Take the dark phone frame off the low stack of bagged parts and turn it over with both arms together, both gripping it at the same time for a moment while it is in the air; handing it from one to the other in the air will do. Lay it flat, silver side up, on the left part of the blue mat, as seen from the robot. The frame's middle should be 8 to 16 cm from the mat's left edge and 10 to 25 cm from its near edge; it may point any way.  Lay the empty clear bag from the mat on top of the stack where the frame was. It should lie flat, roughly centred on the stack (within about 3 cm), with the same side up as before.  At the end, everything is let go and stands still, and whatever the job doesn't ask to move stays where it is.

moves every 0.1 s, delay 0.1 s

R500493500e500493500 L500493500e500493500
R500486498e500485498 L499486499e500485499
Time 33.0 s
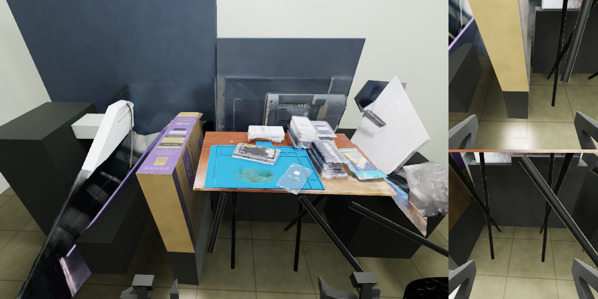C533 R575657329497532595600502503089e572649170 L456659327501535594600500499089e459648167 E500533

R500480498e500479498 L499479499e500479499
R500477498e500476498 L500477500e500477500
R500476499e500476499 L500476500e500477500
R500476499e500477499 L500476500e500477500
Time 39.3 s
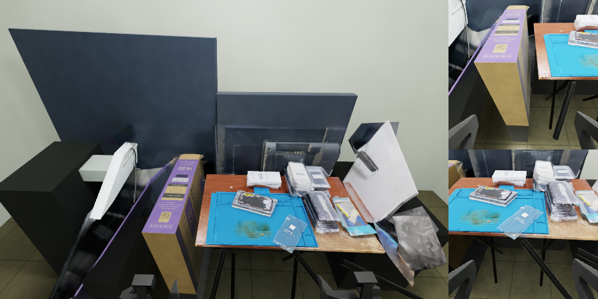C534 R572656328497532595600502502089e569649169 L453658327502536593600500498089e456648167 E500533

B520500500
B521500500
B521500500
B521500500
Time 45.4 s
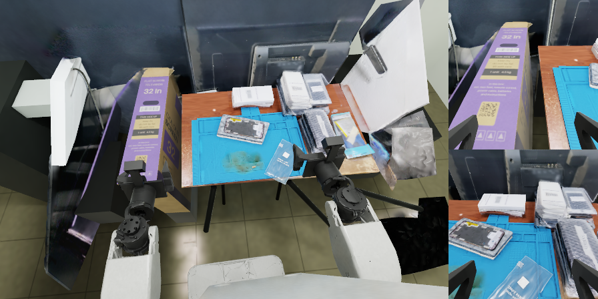C562 R562646334485533593599501515089e579640176 L444648317490536593599500510089e467639160 E493562

R486501513493492493500
R478501521490488490500
R473498530489484487500
R472498534488482486500
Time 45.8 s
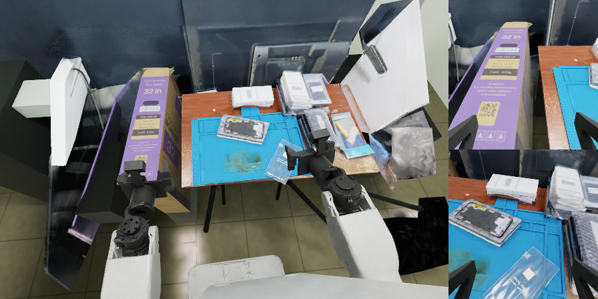C562 R556650337479546586596494527089e586642186 L444648317490536593599500510089e467639160 E493562

R469501535485481484500e545505586
R469503537484480482500e544489590
R469511536483478482500e452503569
R476502531486484485500e415506550 L501498500
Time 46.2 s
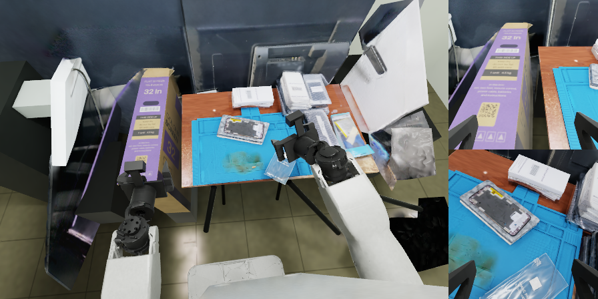C562 R546652346470562573586485548089e595645207 L444649318490535593599500511089e467639160 E493562

R470507533482484484500e403509559 L501498500
R456515533476480483500e416504576
R451520538473477479500e437496595
R451518546471475476500e458487612
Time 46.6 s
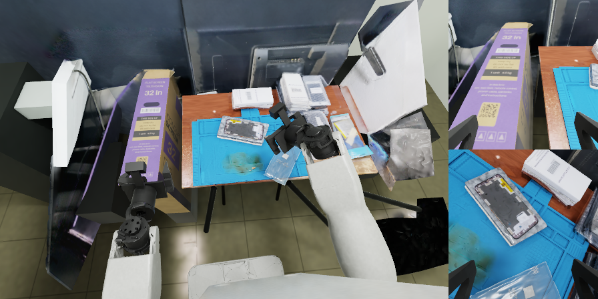C562 R542657347471574561576480561089e582648213 L445650313491535593600500509089e466638154 E493562

R449516550471473474500e471477623
R450521550470471472500e475469626
R452527550468469470500e472460627
R455533549467468469500e467454625
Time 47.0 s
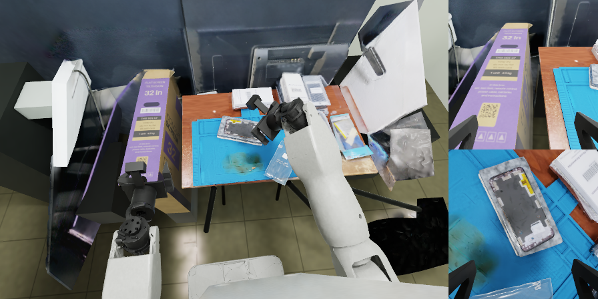C562 R531662355473587541560482578089e575646234 L445650313491535593600500509089e466638154 E493562

R458537549467467467500e460446623
R463543545469470469500e456445611
R468548540471472470500e453445600
R476544533476477475500e457451582
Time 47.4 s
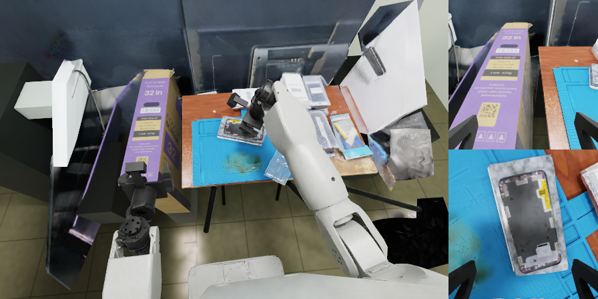C562 R522672364482596520541489591089e569639254 L445650313491535593600500509089e466638154 E493562

R483539527481482480500e462458564
R489527519487488485500e472468546
R493514512492493491500e482478528
R496500506497498498500
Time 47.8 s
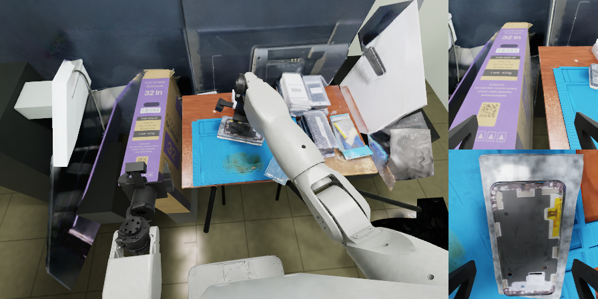C562 R517684371499600501524499597089e560630270 L445650313491535593600500509089e466638154 E493562

R498493503
R502500498
R502502497
R501501498
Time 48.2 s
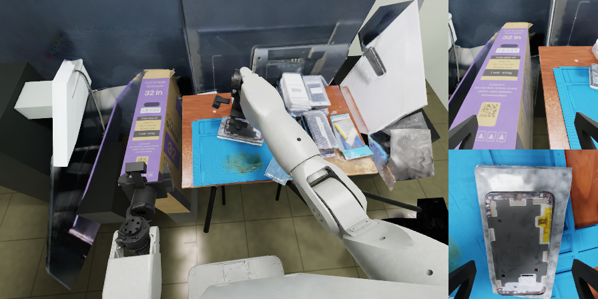C562 R516682373499600501522499597089e558628273 L445650313491535593600500509089e466638154 E493562

hold
hold
R500498500
R500498500
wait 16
R499502500
R499505500
R499505500
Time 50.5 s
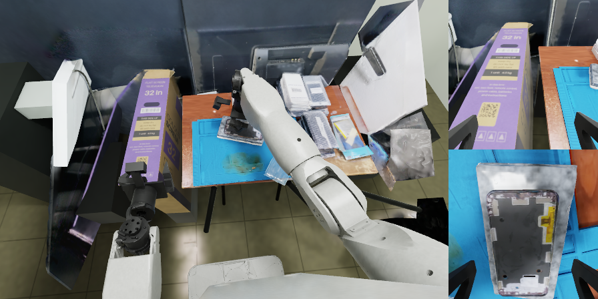C562 R516683372499600500523500597089e558628273 L445650313491535593600500509089e466638154 E493562

R498505500
R497505500
R497505500
R498506500501499500500
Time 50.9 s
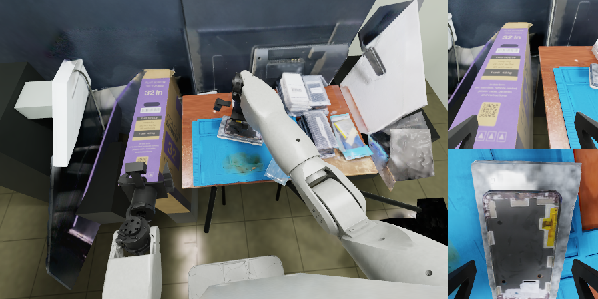C562 R516686372499600500523500597089e558628273 L445650313491535593600500509089e466638154 E493562

R498506501
R498505500
R497505500
R498505501
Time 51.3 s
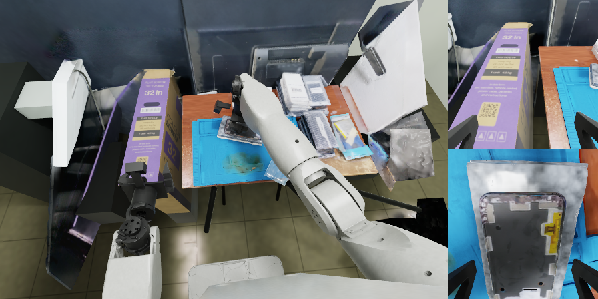C562 R516688372500600500522500598089e557628272 L445650313491535593600500509089e466638154 E493562

R498505501
R498504501
R498505501
R498504501
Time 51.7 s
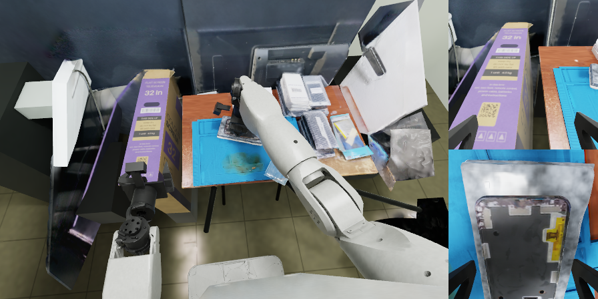C562 R516691372500600500522500598089e556628272 L445650313491535593600500509089e466638154 E493562

R499503500e503497503
R498501500e503497503
R500501502
R502502503
